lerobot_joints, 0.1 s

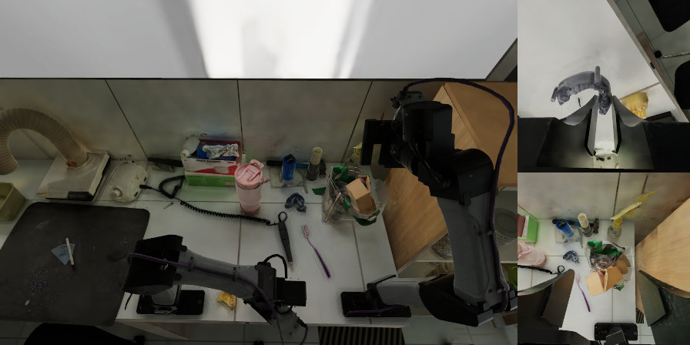R joints 21 76 116 -76 17 11, 276 -254 424, 83 -1 -55, 0 -100 1, 87. L joints -92 96 60 -51 1 38, 10 46 51, -2 -5 -100, -76 64 -1, 18. Camera -159 34 956, 57 1 -82, 1 -100 -1
{"right_j1.pos": 20.5, "right_j2.pos": 76.2, "right_j3.pos": 116.5, "right_j4.pos": -75.9, "right_j5.pos": 17.4, "right_j6.pos": 11.2, "right_grip.pos": 100, "left_j1.pos": -91.9, "left_j2.pos": 95.8, "left_j3.pos": 59.7, "left_j4.pos": -51.2, "left_j5.pos": 1.1, "left_j6.pos": 38.2, "left_grip.pos": 21}

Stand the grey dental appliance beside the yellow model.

{"right_j1.pos": 20.5, "right_j2.pos": 76.2, "right_j3.pos": 116.5, "right_j4.pos": -75.9, "right_j5.pos": 17.4, "right_j6.pos": 11.2, "right_grip.pos": 100, "left_j1.pos": -93.1, "left_j2.pos": 97.7, "left_j3.pos": 56.4, "left_j4.pos": -46.0, "left_j5.pos": 1.6, "left_j6.pos": 38.6, "left_grip.pos": 1}
